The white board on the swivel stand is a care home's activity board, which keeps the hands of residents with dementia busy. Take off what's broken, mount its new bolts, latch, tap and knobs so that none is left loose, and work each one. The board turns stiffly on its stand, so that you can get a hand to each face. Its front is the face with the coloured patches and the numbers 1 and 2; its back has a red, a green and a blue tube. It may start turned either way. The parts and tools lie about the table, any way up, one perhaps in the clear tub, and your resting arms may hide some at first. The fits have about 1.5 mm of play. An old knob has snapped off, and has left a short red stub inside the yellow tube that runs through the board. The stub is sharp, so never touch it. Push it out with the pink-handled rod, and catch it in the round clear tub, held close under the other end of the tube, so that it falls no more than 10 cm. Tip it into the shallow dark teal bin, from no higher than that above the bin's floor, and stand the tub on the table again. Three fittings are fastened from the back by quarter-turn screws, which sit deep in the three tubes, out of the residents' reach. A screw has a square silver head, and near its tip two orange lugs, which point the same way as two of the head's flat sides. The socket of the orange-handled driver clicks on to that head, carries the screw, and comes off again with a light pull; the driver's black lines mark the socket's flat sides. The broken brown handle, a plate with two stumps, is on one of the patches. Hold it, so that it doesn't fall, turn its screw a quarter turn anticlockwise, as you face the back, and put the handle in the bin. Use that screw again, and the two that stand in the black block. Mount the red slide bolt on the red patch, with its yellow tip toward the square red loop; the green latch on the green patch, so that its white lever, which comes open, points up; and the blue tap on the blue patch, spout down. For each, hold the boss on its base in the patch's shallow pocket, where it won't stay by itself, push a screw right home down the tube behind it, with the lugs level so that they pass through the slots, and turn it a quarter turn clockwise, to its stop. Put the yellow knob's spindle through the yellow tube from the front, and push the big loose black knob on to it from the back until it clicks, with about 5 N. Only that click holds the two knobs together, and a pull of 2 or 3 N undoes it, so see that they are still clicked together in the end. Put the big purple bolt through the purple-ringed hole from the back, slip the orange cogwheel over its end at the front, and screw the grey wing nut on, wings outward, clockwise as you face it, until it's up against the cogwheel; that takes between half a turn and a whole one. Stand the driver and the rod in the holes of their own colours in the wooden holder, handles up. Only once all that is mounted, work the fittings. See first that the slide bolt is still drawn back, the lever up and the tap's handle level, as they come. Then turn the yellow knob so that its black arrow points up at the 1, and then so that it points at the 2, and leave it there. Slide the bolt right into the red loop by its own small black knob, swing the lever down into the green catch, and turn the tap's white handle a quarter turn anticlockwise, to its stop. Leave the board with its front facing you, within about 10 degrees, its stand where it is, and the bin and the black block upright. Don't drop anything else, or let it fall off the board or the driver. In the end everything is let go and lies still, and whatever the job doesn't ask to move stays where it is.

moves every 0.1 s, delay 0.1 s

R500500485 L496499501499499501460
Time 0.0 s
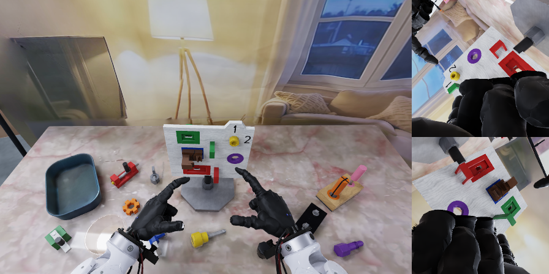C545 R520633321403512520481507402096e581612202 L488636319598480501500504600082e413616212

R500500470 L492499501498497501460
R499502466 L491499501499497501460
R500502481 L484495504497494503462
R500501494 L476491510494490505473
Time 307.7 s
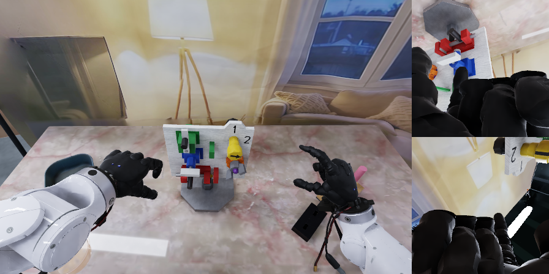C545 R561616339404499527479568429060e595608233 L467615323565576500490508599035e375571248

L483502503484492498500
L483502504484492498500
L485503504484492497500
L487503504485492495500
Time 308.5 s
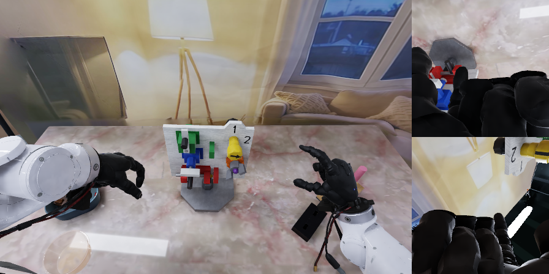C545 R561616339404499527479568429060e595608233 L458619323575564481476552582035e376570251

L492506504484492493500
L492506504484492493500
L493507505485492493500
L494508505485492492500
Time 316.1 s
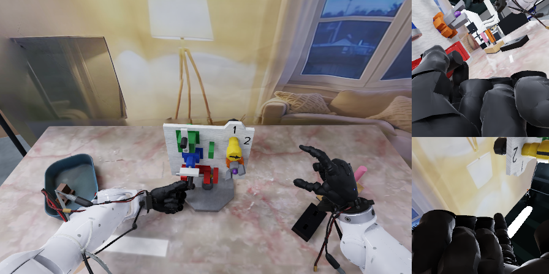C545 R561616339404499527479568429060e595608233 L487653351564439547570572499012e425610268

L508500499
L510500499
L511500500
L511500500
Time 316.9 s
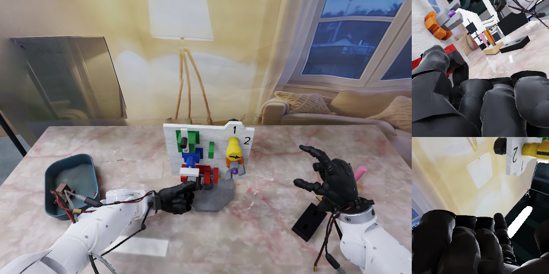C545 R561616339404499527479568429060e595608233 L494654350564439547570572499012e428611267

L506500500
L504500501
L503500501
L503500500
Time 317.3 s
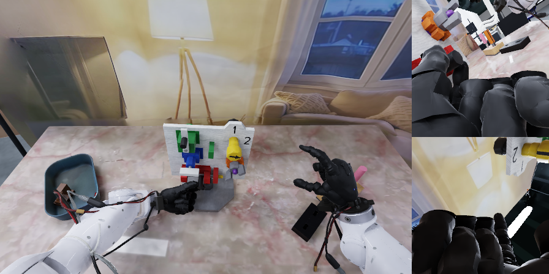C545 R561616339404499527479568429060e595608233 L495654350563439547570571499013e428611267

L503500501
L503500501
L502500501
L502500501
L503500501
L503500501
L502500501
L502500500500500500525
L502500500500500500525
L502500501500500500518
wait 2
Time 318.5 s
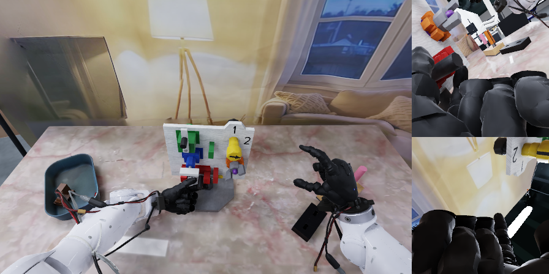C545 R561616339404499527479568429060e595608233 L496654350563439547570571499031e429611267

hold
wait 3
L500500498
L499500496
L498500488
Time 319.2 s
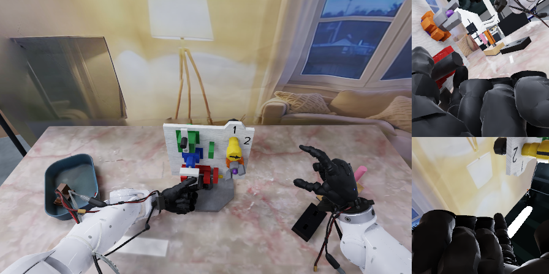C545 R561616339404499527479568429060e595608233 L496653349563439547570572499032e427612265

L496500482
L490498475
L484494472500500498500
L476490475500500497500
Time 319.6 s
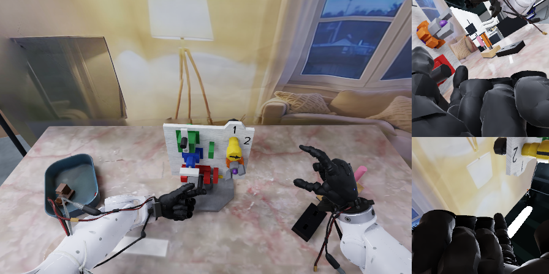C545 R561616339404499527479568429060e595608233 L491651340562437547571570499032e420615256

L472487480500499496500
L475488486500499497500
L475488488500500497500
L471485490500500496500
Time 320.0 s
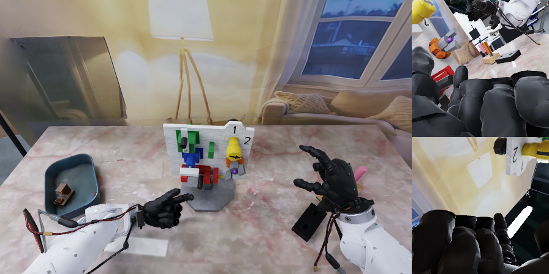C545 R561616339404499527479568429060e595608233 L481646335559434547575566500032e412614248

L468484491500499495500
L464479489500499493500
L459474488499499492500
L458471489498499490500
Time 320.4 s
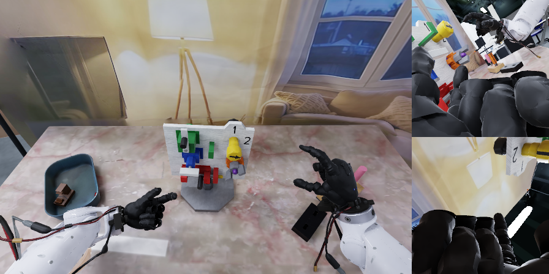C545 R561616339404499527479568429060e595608233 L468637332552429548581559500032e406613243

L461469490497499488500
L470468492495499486500
L475468494494498485500
L487470496493498485500
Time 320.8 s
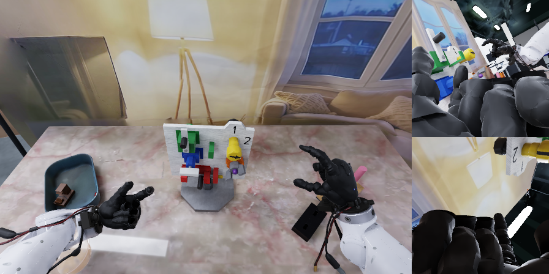C545 R561616339404499527479568429060e595608233 L454623329534423555592539499032e401611237

L495472499491499485500
L509476503490499485500
L518479505489499486500
L528484507490499488500e512508493
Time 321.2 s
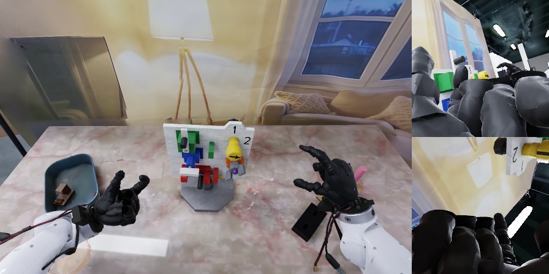C545 R561616339404499527479568429060e595608233 L458613332517428567598519497032e403613233

L532488509491499490500e511507498
L527495505493500494500
L528495505494500495500
L530497508494500495500
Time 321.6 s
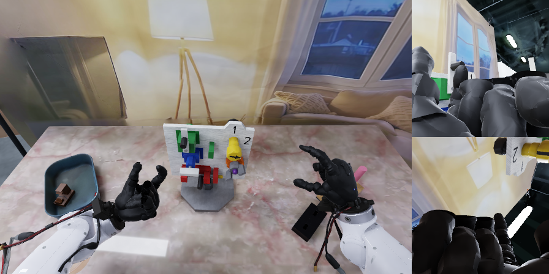C545 R561616339404499527479568429060e595608233 L469611335509434575599510497032e408616232

L532497507495500494500e510505508
L519498505497500497500e499499508
L518500503498501499500
L516500504497500499500
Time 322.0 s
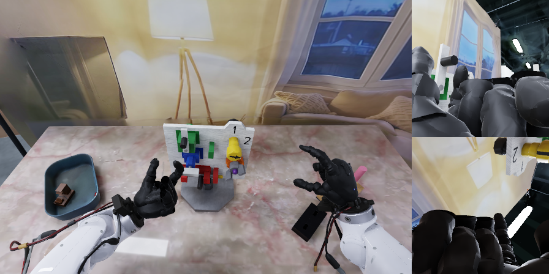C545 R561616339404499527479568429060e595608233 L476611337506437577600506497032e412617234

L518500504497500498500
L514499503
L511499503499500498500e501500506
L508500503e498498506
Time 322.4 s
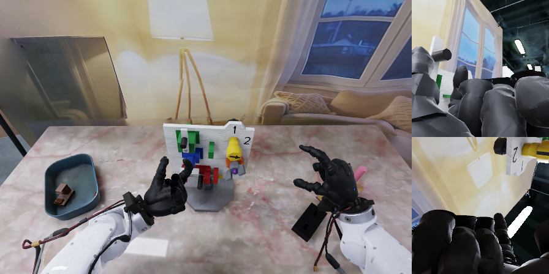C545 R561616339404499527479568429060e595608233 L482610339504439579600503497032e414618235

L508501501498501500500
L507501502
L508500502499500499500
L508499502
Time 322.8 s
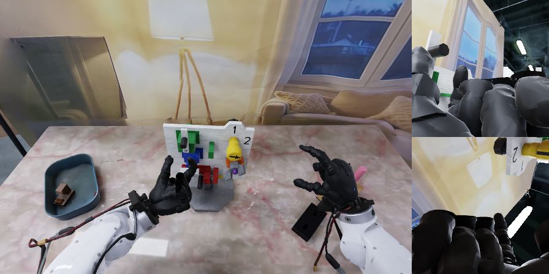C545 R561616339404499527479568429060e595608233 L485611340504441581600502497032e415619236

L505500501
hold
hold
hold
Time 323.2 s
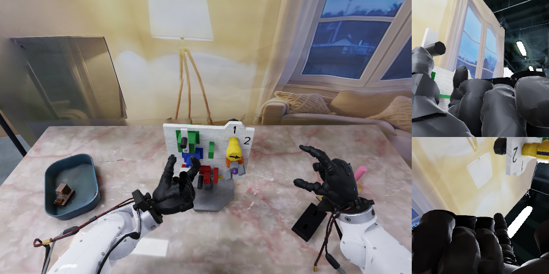C545 R561616339404499527479568429060e595608233 L486611340504441581600502497032e416619237

hold
L500498503499501500500
L500496506
L500492511499501499500
L500490514499502499500
L500489515
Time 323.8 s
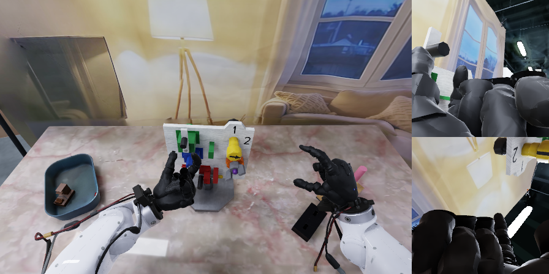C545 R561616339404499527479568429060e595608233 L486609344505443582600501495032e416619240

L499489514
L499492510e494495511
L499495506e492495509
hold
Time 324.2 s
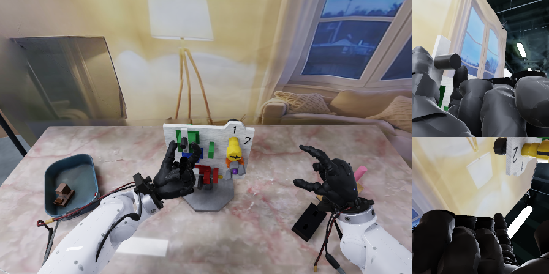C545 R561616339404499527479568429060e595608233 L486605348505443582600501495032e416618243

hold
hold
hold
L500500500500500500480
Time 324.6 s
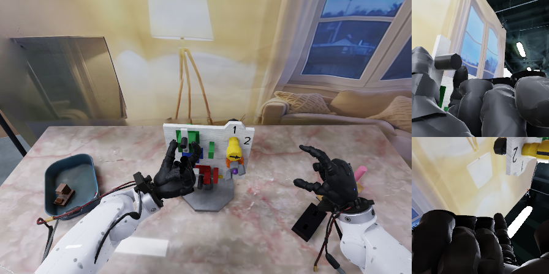C545 R561616339404499527479568429060e595608233 L486605348505443582600501494028e415617244

L500500500500500500480
L500500500500500500491
hold
hold
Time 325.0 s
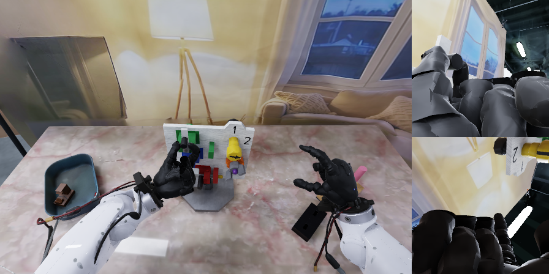C545 R561616339404499527479568429060e595608233 L486605348505443582600501494013e414617244

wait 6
L501500500500500502500
L502500500500500505500
L504500500500500510500
L505501499501500513500
L505501499501500517500
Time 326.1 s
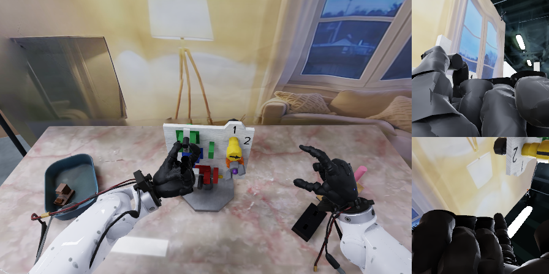C545 R561616339404499527479568429060e595608233 L488605348513443581599515494013e411615244

L506502499501500519500
L507502499501500520500
L507502499501500520500
L507502499501500520500
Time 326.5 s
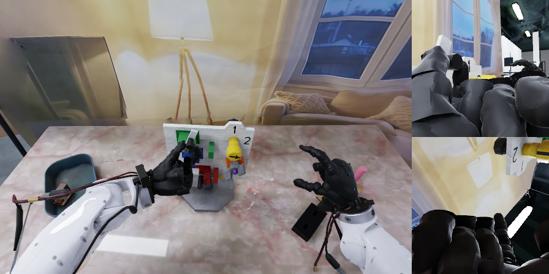C545 R561616339404499527479568429060e595608233 L490606348528448581591542495013e406612246

L507503499502500520500
L506503499502500520500
L506504499501500520500
L506504499501500520500
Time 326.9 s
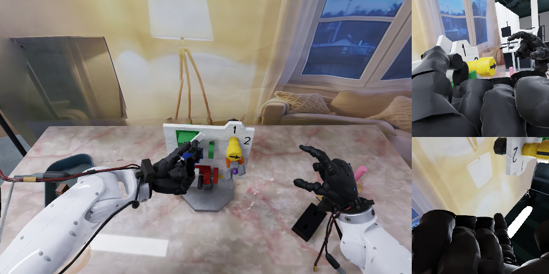C545 R561616339404499527479568429060e595608233 L493608348542457580575566496013e403609249

L506504499501501520500
L506504499502501520500
L505504499502500520500
L505504499501500519500
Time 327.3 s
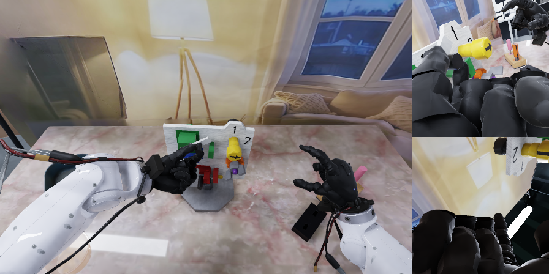C545 R561616339404499527479568429060e595608233 L494611348552469580554584497013e401606254

L505505499501500519500
L505505499502501520500
L505505499502501520500
L504505499502501519500
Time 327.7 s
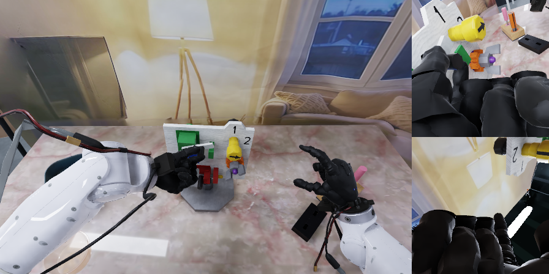C545 R561616339404499527479568429060e595608233 L495614348559484579528596499013e403604260

L504504499501501519500
L504505499501500519500
L504505499502501519500
L504502499501501511500
